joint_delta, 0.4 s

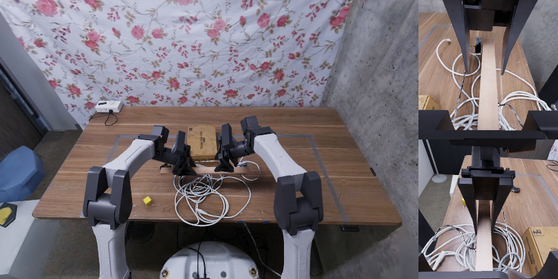R joints 12 119 106 -53 -58 -68, 427 -31 162, 3 87 -49, 100 1 8, 53. L joints -8 119 96 -49 61 70, 421 61 126, 3 -89 -46, -100 -3 -1, 26. Camera -100 -29 837, 70 3 -71, 3 -100 -2

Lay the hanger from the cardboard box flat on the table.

R510523466534499521500 L500500500500500500474
